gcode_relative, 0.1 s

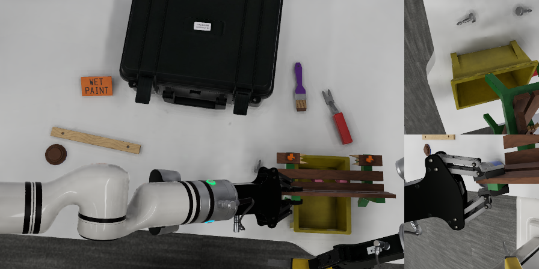R 163 -173 187, -28 71 -64, -3 -68 -73, 16. L 265 -129 168, 19 -79 -58, 97 7 22, 14. Camera 156 3 975, 23 2 -97, 10 -99 0

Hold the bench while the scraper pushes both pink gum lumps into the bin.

T1 G91 G1 X0.0 Y0.0 Z0.0 A0.0 B0.0 C0.0 S0.0
T2 G91 G1 X-2.7 Y-0.8 Z-1.5 A0.0 B0.0 C0.0 S0.0
